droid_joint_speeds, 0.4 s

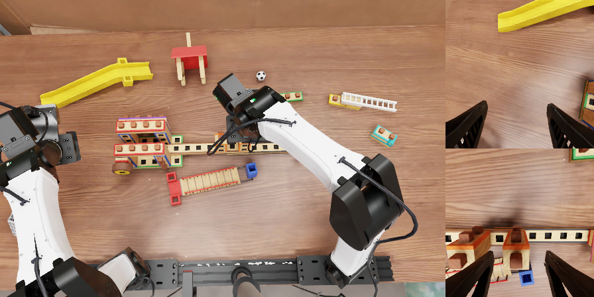R joints 37 109 89 -62 8 35, 340 -33 115, 23 -2 -97, 2 -100 3, 53. L joints 31 76 57 -36 0 22, 300 429 170, 49 29 -82, 22 -95 -21, 65. Camera 27 32 872, 34 0 -94, -2 -100 -1

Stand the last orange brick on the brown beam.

[0.01, 0.00, 0.00, 0.00, 0.00, 0.01, 0.41, 0.00, 0.00, 0.00, 0.00, 0.00, 0.00, 0.27]
